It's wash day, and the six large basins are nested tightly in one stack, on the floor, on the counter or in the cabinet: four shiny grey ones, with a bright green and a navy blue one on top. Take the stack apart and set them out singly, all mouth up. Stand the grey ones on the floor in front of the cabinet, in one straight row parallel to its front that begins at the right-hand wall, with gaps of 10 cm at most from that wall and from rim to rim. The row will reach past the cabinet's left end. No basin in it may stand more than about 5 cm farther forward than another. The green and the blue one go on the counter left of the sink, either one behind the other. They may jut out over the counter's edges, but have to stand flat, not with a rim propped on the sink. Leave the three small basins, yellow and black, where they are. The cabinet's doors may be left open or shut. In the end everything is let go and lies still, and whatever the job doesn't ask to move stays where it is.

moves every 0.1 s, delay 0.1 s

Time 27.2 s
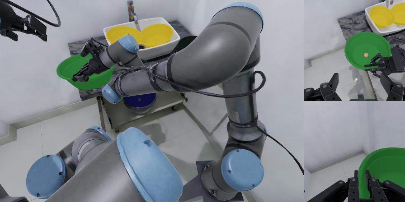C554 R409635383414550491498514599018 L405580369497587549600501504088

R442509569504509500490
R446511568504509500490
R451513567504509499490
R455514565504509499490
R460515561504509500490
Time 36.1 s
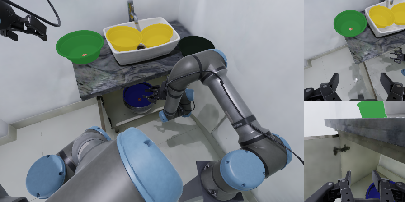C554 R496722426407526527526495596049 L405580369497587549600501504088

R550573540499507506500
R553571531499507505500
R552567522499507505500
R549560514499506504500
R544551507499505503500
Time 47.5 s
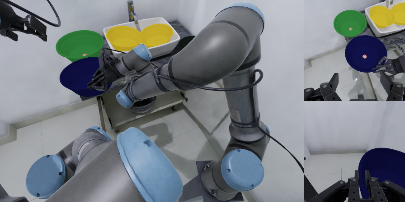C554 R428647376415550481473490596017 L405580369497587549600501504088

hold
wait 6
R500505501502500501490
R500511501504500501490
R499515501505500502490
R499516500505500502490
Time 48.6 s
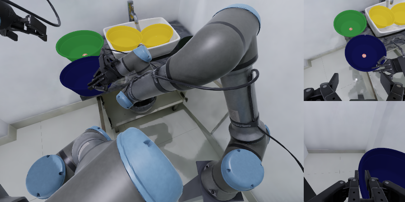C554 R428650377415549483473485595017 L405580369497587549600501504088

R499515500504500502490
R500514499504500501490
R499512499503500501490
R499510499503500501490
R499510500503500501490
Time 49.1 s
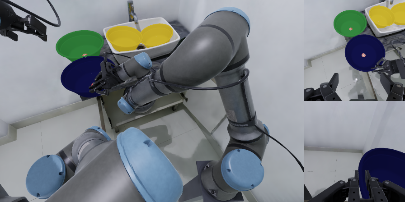C554 R428655377413548487474479594017 L405580369497587549600501504088

R500510500504500501490
R500511499504500501490
R500511499503500501490
R499508499
R499505500
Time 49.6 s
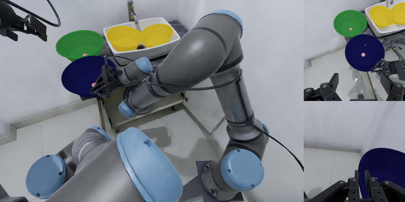C554 R428659377412547489474474593017 L405580369497587549600501504088

R499502499500499500532
R499502499500499500532
R499501499500500500532
R500501500500500500522
R506489501500500500509
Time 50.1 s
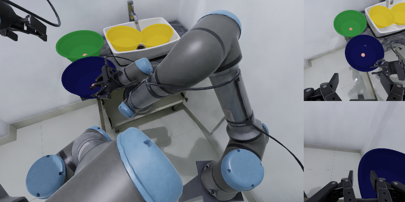C554 R428659377412547489474473593049 L405580369497587549600501504088

R512477501
R527462502500501500500
R537457502500502500500
R547456502500504500500
R550460502500505500500
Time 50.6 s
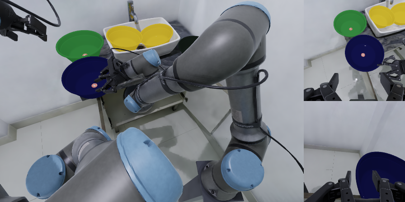C554 R441643377412547491476473593049 L405580369497587549600501504088

R533476501500503500500
R513490501
hold
hold
hold
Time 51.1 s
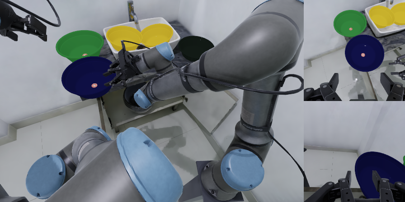C554 R449637378412547493478473594049 L405580369497587549600501504088

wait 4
R503505504500501501500
R510518515499504501500
R522536531499508501500
R536555544498511501500
R551569552497514501500
R563579551496516502500
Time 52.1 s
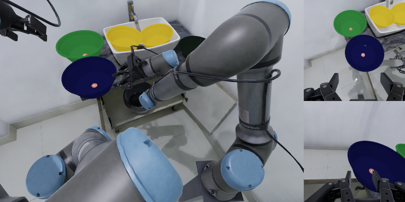C554 R460655393411545503491475596049 L405580369497587549600501504088

R574583546497518502500
R580582537497518502500
R583577526497517502500
R578568515497516503500
R569557505498514503500
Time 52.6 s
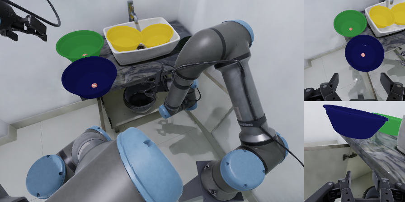C554 R495691409413543526518480596049 L405580369497587549600501504088

R553542500498511502500
R534526498499506501500
R515511498
R504503499
hold
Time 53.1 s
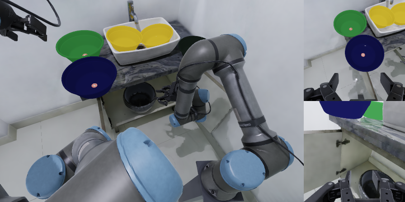C554 R510703409415541534528482594049 L405580369497587549600501504088

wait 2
R500503503
R500511511499502501500
R500524522498503502500
R501537532497504503500
R503549539497505504500
R506558542497506505500
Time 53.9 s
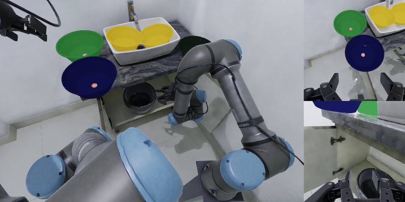C554 R510714419416539536533485593049 L405580369497587549600501504088

R510565542496507506500
R513568538496507507500
R516569533496507507500
R518568527497506506500
R519563521497506506500
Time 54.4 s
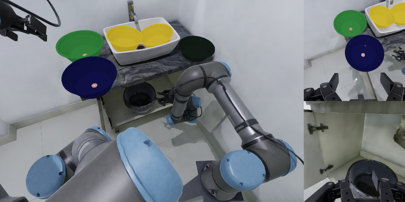C554 R516745437416533544544493590049 L405580369497587549600501504088

R519557514497505505500
R517548508497504505500
R514536505498503503500
R508522502498502502500
R504510501
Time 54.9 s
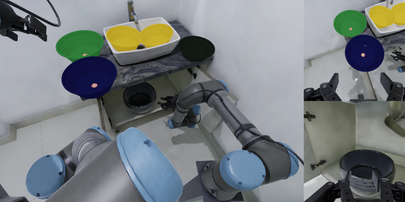C554 R522765441417529548550500587049 L405580369497587549600501504088

R502503500
hold
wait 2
R489504503500499499500
R458515510500495495500
R418529515501490490500
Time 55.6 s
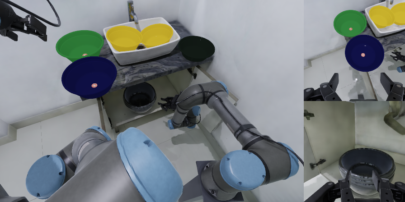C554 R518768442417531546548499588049 L405580369497587549600501504088

R387537512501486486500
R377538503502485484500
R388532494503486485500
R423522492503490490500
R464510495501496496500
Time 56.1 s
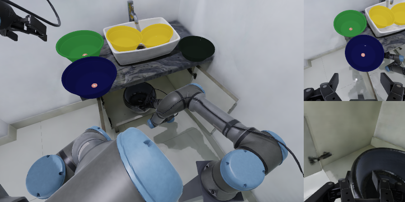C554 R469783443417548530527488595049 L405580369497587549600501504088

R492503498
hold
hold
hold
hold
R499503501500500500487
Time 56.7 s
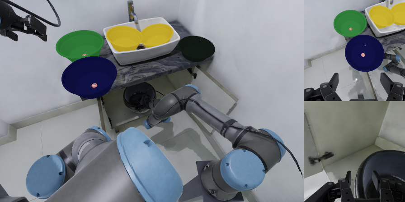C554 R467783443417548529527488596049 L405580369497587549600501504088

R498506502500500500487
R498508502500500499488
R499508501
R499508501
R499509502
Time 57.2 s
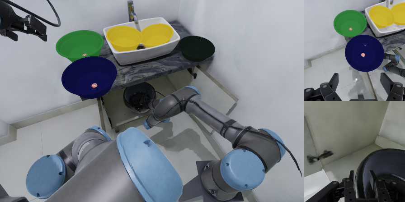C554 R467786444418549529527488596036 L405580369497587549600501504088

R499509502
R499509501
R499506501500499500465
R500503500500499500465
R500501500500500500465
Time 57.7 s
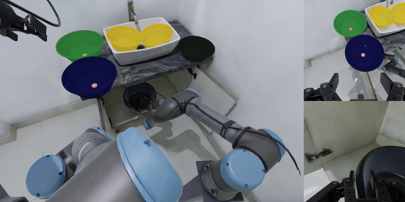C554 R466789444418549529526487596020 L405580369497587549600501504088

R501501500500500500481
R500500501500500500484
R500501500500500500484
R500501500500500500484
hold
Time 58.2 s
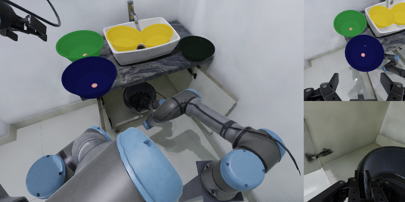C554 R466789444418549529526487596017 L405580369497587549600501504088

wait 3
R501496500499500500490
R501492501
R501488502498500501490
R500485504
R500479506497500502490
R500475506497500501490
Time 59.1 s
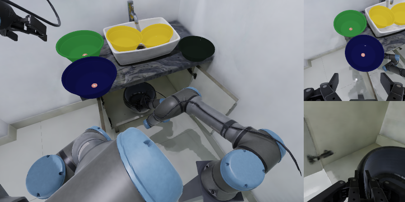C554 R467785444417549527526490596017 L405580369497587549600501504088

R500472507496501502490
R500473507497500501490
R500473507497500502490
R501473507497500501490
R500481505
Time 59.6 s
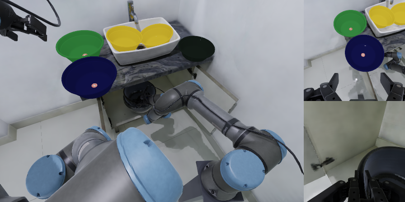C554 R467775446416549524526497596017 L405580369497587549600501504088

R500489504
R499496502
R499497501
R499497502
R499497502
R499497502
R499497501
R499497501
R499497501
R499497502
R499497502
R500498501
R500498501
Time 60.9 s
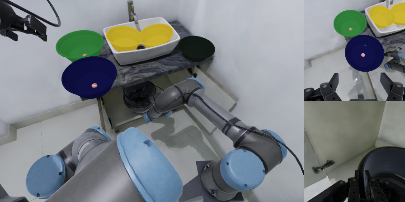C554 R467772447416549525527498596017 L405580369497587549600501504088

R500498501
R499498501
R499498501
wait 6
R501487496499501503490
R502474491498503506490
R503465487498504509490
R503466487498504508490
R502466487498504508490
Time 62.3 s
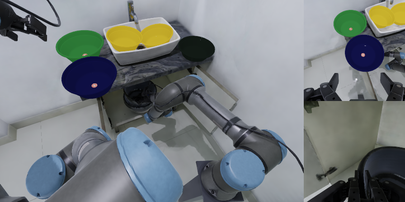C554 R468761444413542527531502595017 L405580369497587549600501504088

R502466487498504508490
R505476488498502505490
R507486488
R506495492
R506495492499500499490
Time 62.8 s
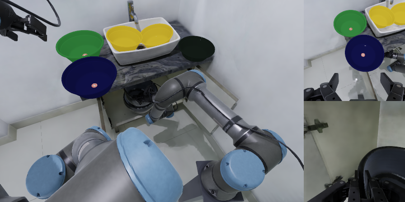C554 R470751438412537529533507594017 L405580369497587549600501504088

R507495491
R509493488499500498490
R509493488499499498490
R509493488
R509493488498499499490
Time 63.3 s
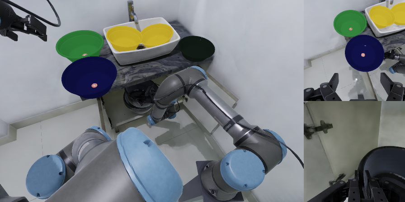C554 R473748433412539527533508594017 L405580369497587549600501504088

R507495491
R507494491499500499490
R507494490499500498490
R509493488
R508493488499499498490
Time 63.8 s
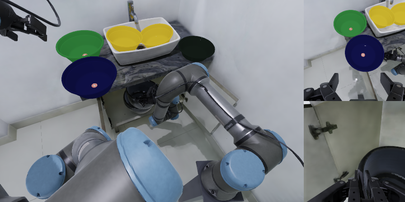C554 R477745429413542526533509594017 L405580369497587549600501504088

R509493488
R509492488499499499490
R509493488499499499490
R507494490
R507495491499500499490
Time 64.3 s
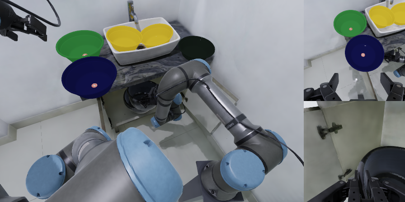C554 R480742423414544525532510594017 L405580369497587549600501504088

R509496490498500499490
R510495488
R510495488
R510495488499500500490
R511495488498499499490
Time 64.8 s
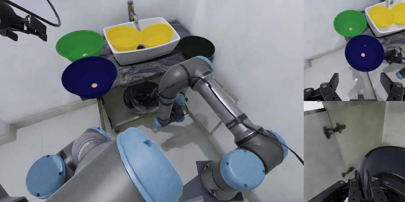C554 R484740418414545524532511594017 L405580369497587549600501504088

R511495488
R508496491
R508497491498500500490
R510497490
R512498488497500501490
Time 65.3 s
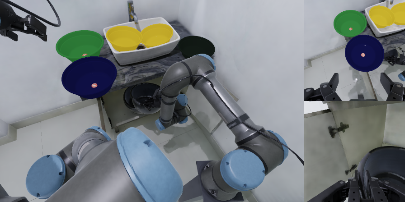C554 R488738413414546522531514594017 L405580369497587549600501504088

R512498488
R512498488498500501490
R512498487
R512498488498500500490
R509498491
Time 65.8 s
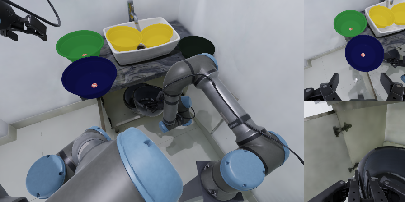C554 R493737408414546521531517594017 L405580369497587549600501504088

R510498491498500500490
R510498490498499501490
R512498488
R512498488498500501490
R512498487
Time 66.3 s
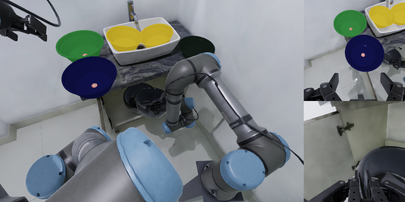C554 R498736403413546519530519593017 L405580369497587549600501504088

R512498488497500500490
R511498488
R509499491
R509498490498500501490
R511498490
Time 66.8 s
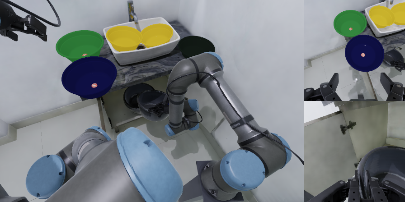C554 R502735399413546517530522593017 L405580369497587549600501504088

R512498488497500501490
R512499488
R512498487498499500490
R512498487498499500490
R512498488
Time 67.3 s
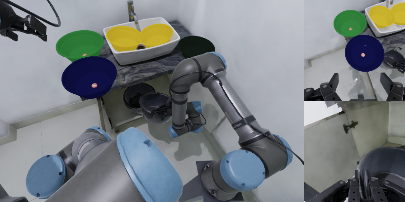C554 R508733393413546515529526592017 L405580369497587549600501504088

R509499491498500501490
R509498491
R510498489498500501490
R513499486
R513500487497500500490
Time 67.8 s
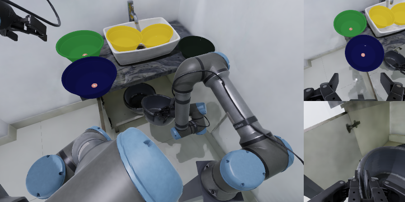C554 R512732389412545514529528591017 L405580369497587549600501504088

R512499487
R512499487497500500490
R511498488
R509499490498500501490
R508499491
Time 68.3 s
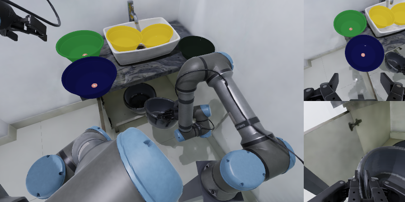C554 R517731384412546513529531591017 L405580369497587549600501504088

R508500491498500501490
R509500491
R508500491498499500490
R507500492
R506500493
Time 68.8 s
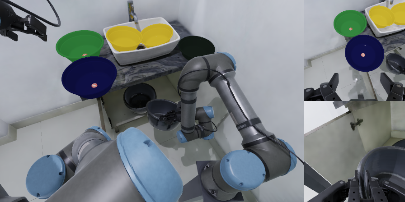C554 R520730380412545511528533590017 L405580369497587549600501504088

R505499494499500500490
R505499494
R504500495
R504500496499500500490
R504500496
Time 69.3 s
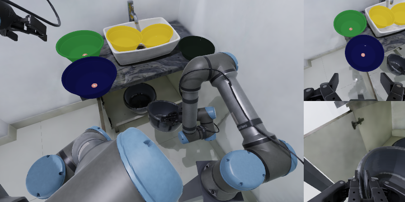C554 R522730378412545511528534590017 L405580369497587549600501504088

R504500495
R503500496
R503500497
R503500497499500501490
R503500497
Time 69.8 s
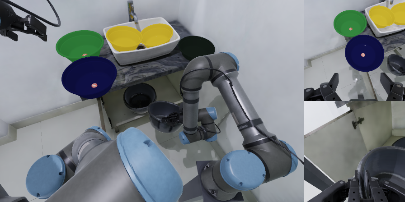C554 R524730377411545511528534590017 L405580369497587549600501504088

R502501496
R502501497
R503501496
R503501496
R503501497
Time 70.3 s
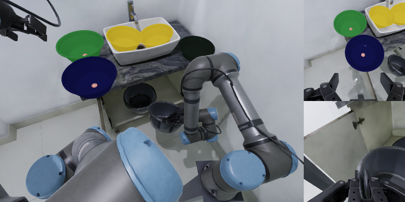C554 R524729376411545510528535589017 L405580369497587549600501504088

R502501497
R503501496498500500490
R503501496
R502501497
hold
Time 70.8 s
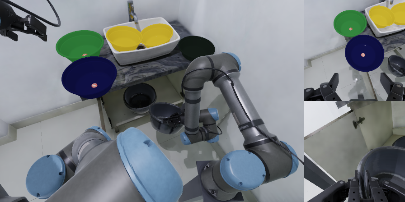C554 R525729375411545510528536589017 L405580369497587549600501504088

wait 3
R502504501
R505516506501500499490
R511534514503500499490
R518552521504500498490
R525566525505500498490
R531578526506501497490
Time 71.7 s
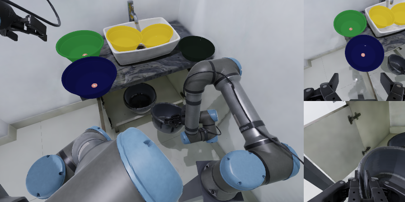C554 R531746382412546512529532590017 L405580369497587549600501504088

R536588524507501497490
R541595521507501497490
R545598515507500497490
R548599508507500498490
R548597501508500498490
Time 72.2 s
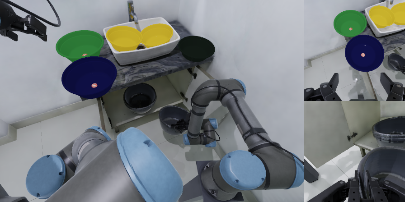C554 R550788392414548518531519593017 L405580369497587549600501504088

R547593494508500498490
R544587488507500498490
R540579483506501498490
R534570480506501499490
R528558478506501499490
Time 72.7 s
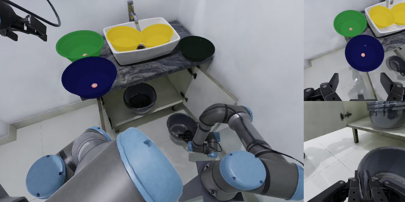C554 R569827387416548524532508594017 L405580369497587549600501504088

R521546479505500500490
R515534483503500500490
R509521489
R504509494
R501502497
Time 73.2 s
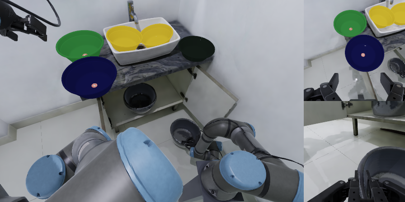C554 R576841381416547527532503595017 L405580369497587549600501504088

R500501499
hold
hold
R500501498
R500501498
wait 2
R503505500502500499490
R505510502504500499490
R508513503505500498490
R508513502504500498490
